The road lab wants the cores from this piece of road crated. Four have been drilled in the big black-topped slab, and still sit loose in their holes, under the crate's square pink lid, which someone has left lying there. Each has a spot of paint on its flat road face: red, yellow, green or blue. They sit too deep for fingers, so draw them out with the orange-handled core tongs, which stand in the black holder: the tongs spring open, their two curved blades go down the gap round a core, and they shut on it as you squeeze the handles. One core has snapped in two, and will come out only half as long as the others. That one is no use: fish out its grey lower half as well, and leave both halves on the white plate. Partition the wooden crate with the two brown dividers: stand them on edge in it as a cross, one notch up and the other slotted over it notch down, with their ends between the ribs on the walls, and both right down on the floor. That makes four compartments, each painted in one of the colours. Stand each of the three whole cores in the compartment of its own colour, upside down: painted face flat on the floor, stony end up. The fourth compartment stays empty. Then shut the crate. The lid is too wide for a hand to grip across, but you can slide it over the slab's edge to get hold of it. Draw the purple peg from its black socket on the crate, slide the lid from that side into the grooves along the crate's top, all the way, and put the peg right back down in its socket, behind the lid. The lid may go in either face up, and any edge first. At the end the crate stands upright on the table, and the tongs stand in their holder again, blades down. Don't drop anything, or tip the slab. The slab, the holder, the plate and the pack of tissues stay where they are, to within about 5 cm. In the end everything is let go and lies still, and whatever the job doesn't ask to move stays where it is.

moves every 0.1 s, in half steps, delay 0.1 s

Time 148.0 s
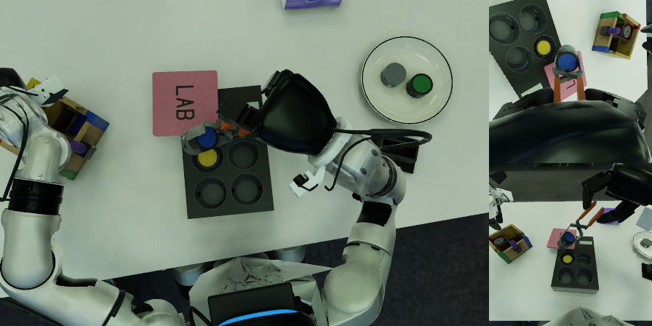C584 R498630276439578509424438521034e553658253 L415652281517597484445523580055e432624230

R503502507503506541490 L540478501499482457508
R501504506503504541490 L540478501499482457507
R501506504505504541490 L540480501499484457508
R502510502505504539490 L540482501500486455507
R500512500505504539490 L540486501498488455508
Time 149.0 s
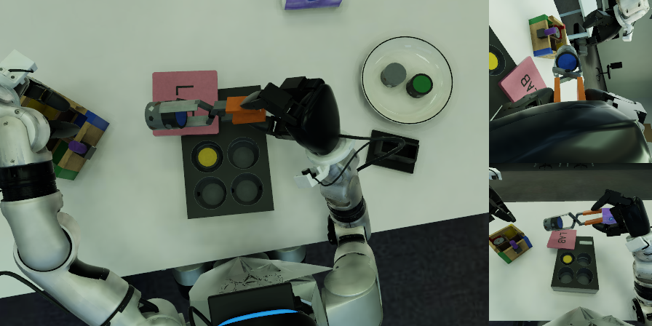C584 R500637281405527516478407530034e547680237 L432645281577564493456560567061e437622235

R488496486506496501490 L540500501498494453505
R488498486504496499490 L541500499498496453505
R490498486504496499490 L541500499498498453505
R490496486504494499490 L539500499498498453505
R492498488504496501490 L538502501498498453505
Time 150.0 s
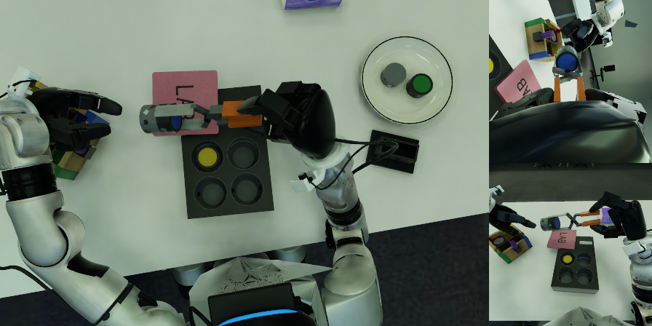C584 R499636279405526515478406527034e546681235 L446648281600500500501578563062e434630235

L533502500504504468505
L522498500501504480505
L518498499503504482505e498500498
L518500499501504482505
L523504498502504478505
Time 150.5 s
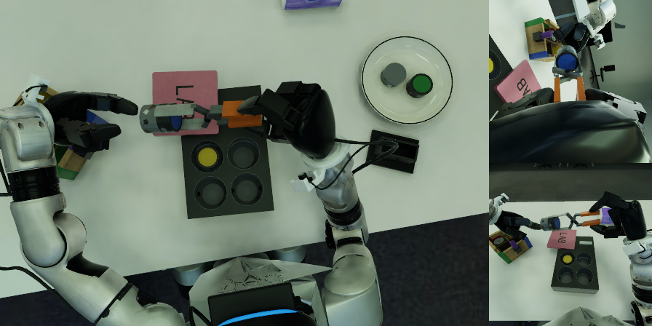C584 R499636279405526515478406527034e546681235 L451649281598482499514576564062e433634235

L522506500502504478500
L520502499501504480500
L514496500502504488500
L510496500501504494500
L508498499
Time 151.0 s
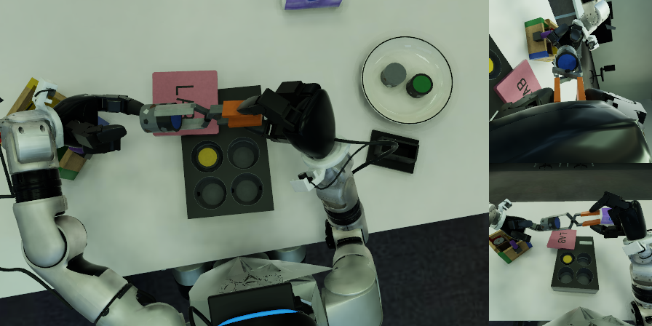C584 R499636279405526515478406527034e546681235 L453650281596473499522574564062e432635234

L509498497
L509498497
L506498499
hold
hold
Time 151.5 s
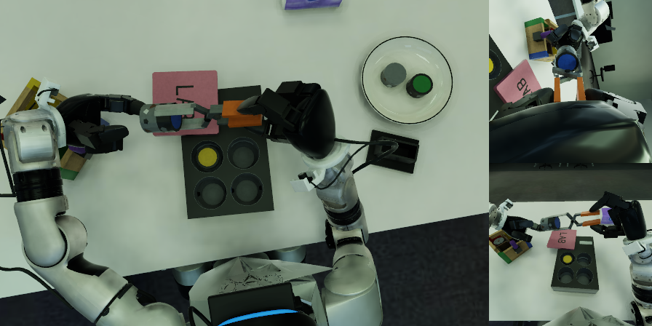C584 R499636279405526515478406527034e546681235 L454650281596471498524573564062e432635234

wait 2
L512494500
L520490499498502502500
L525488498
L514492498
L513492498498500500500
L510492500
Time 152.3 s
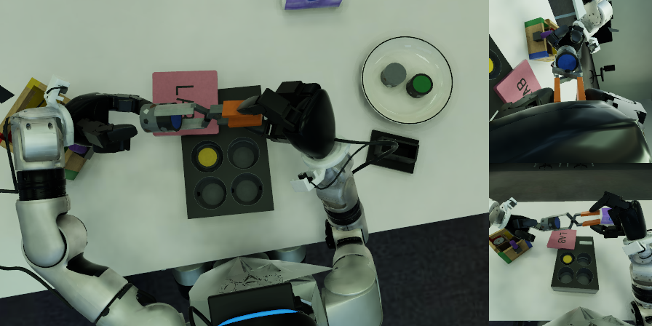C584 R499636279405526515478406527034e546681235 L458649281596472497524575562062e433635234

L512492500498500502500
L514490500
L514492500
L510496500498500500466
L506496499498500500466
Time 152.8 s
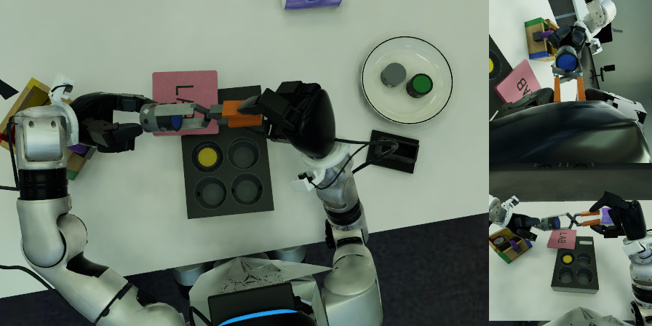C584 R499636279405526515478406527034e546681235 L460648281596473497523576561057e433634235

L502498500500500500475
L502498500500500500490
L502498500500502500490
L502498500500502500490
hold
hold
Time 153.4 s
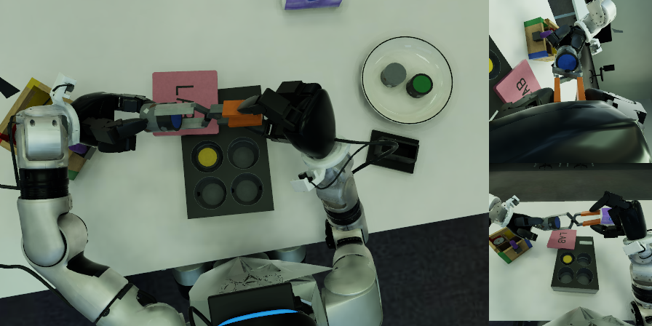C584 R499636279405526515479406527034e546681236 L460647281596473498523576560044e433634235

hold
hold
R500502498500500498514
R500502500500500498511
R500502500500500498508
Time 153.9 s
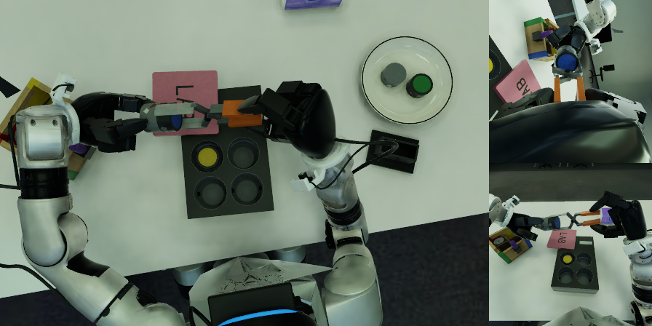C584 R499636279405526515479406527035e546681235 L461647281596472496524576560044e433634235

R500502500500500500505
hold
hold
hold
R518496499
R536490500
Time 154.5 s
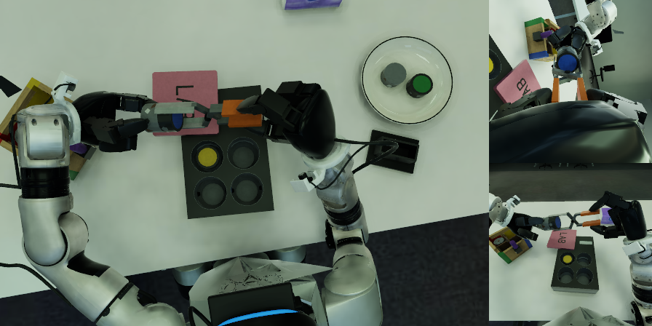C584 R499636279405526516478406526038e547681236 L461647281596472496524576560044e433634235

R543486497501498496500
R538484494501496494500
R520488491502492486500 L486500502502498514490
R506492491503490480500 L471502503501498531490
R488498490507488471500 L463502504501500543490
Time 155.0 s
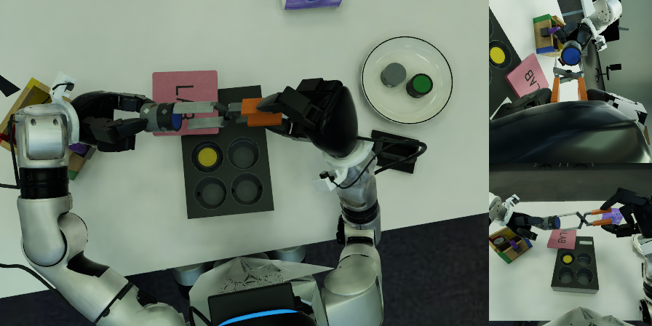C584 R506634279407535514469408524038e552678237 L459646281598480496518577561044e434632235

R477502490506488465500 L459506503500500545490
R471506489507488461500 L459508503498500544490
R469508491505488460500 L459506503498500544490
R471510493505488460500 L459502505498500546490
R470508495505488460500 L459500505498500546490
